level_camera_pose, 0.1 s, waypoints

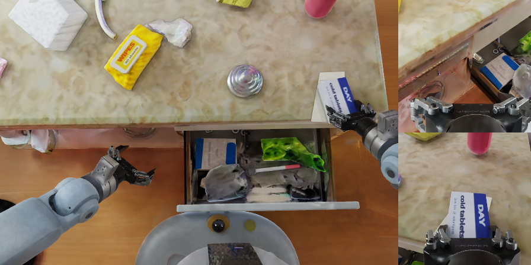R 391 1012 299, -19 72 67, 96 0 27, 68. L -166 1090 158, 36 82 45, 78 -1 -63, 103. Camera 1426, 0 98 21, 100 0 0
R598753325481572567596500527068 L458772289536582545578499437103

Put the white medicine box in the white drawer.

R597744324482572567596500527027 L458772289536582545577500437103
